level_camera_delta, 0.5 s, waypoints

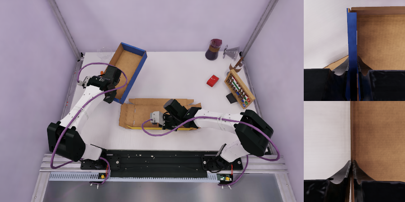R 53 919 354, -58 81 9, 3 -9 100, 3. L -239 799 476, -41 81 42, 42 -24 87, 8. Camera 966, -2 87 49, 100 2 0

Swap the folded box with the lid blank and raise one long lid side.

R510506485494497497497 L500500500500500500492
